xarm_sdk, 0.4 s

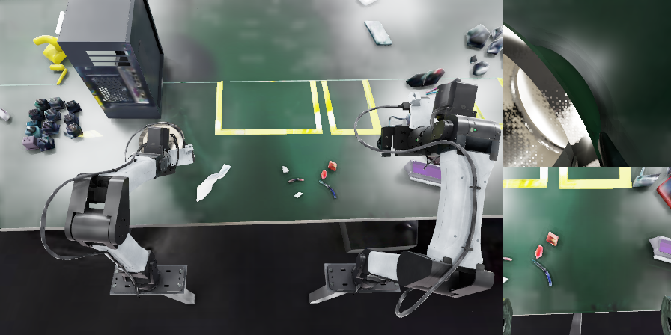R 274 -353 305, 49 -1 -87, 1 -100 2, 98. L 386 303 34, 55 13 -82, -80 -20 -57, 13. Camera -124 27 939, 46 -2 -89, -1 -100 1
right.set_servo_cartesian([274.1, -353.0, 305.0, 178.8, -29.2, 1.0])
right.set_gripper_position(850)
left.set_servo_cartesian([386.0, 302.6, 34.3, -145.6, -0.2, -76.1])
left.set_gripper_position(112)

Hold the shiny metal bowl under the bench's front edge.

left.set_servo_cartesian([347.4, 269.9, 88.2, -144.3, -0.7, -76.1])
left.set_gripper_position(0)
